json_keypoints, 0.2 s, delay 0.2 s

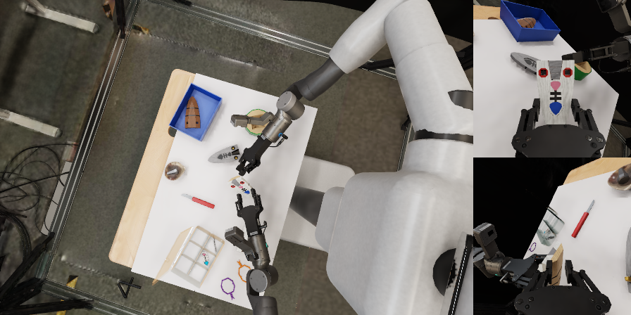R 319 -68 153, 39 88 -28, 44 -45 -78, 20. L 280 8 119, 42 -84 -34, -70 -54 47, 50. Camera 325 -62 927, 2 -6 -100, -97 -25 -1
{"right": {"points": [271.5, -173.2, 187.1, 309.9, -59.2, 169.2, 327.5, -77.1, 137.8]}, "left": {"points": [229.5, 108.8, 160.8, 255.2, -11.0, 135.8, 304.0, 26.7, 103.0]}}

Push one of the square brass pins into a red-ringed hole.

{"right": {"points": [291.0, -172.1, 205.8, 318.7, -65.1, 154.8, 336.4, -89.8, 128.4]}, "left": {"points": [216.5, 82.9, 152.6, 261.0, -12.1, 92.6, 281.7, 5.9, 86.0]}}
